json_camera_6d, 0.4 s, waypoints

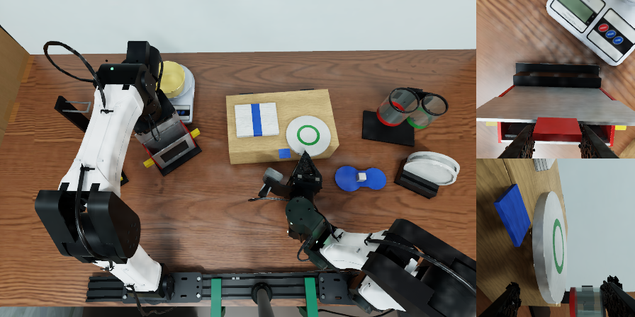R 165 9 713, 13 -86 49, 10 -48 -87, 49. L -212 -94 710, -14 16 98, 80 -56 20, 26. Camera 799, -3 -35 -94
{"right": {"position": [0.165, 0.009, 0.713], "rotation": [-0.987, -0.162, -0.022, 0.099, -0.482, -0.870], "gripper": 0.049}, "left": {"position": [-0.212, -0.094, 0.710], "rotation": [-0.579, -0.814, 0.046, 0.803, -0.560, 0.205], "gripper": 0.026}}

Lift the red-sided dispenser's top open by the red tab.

{"right": {"position": [0.177, 0.023, 0.722], "rotation": [-0.989, -0.124, 0.085, -0.016, -0.477, -0.878], "gripper": 0.050}, "left": {"position": [-0.232, -0.117, 0.724], "rotation": [-0.582, -0.802, 0.132, 0.810, -0.557, 0.185], "gripper": 0.024}}
